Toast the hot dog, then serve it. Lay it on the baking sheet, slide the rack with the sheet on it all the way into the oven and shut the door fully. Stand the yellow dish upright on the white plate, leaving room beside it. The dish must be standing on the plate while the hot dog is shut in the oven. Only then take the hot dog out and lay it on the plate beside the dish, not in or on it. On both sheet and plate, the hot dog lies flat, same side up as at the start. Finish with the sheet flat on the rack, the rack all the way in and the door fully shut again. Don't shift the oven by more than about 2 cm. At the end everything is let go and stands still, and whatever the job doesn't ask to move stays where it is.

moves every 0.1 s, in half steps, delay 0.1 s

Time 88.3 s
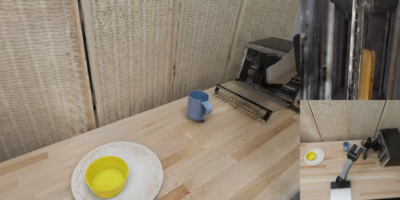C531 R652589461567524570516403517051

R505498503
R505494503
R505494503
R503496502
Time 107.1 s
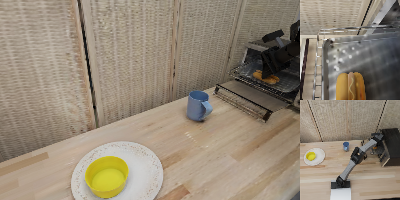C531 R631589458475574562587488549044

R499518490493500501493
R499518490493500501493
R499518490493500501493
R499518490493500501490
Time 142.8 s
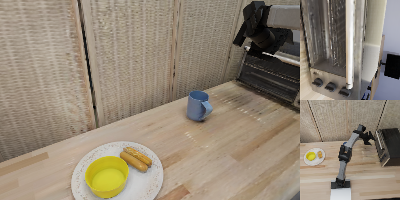C531 R630555436574549546541413527069

done
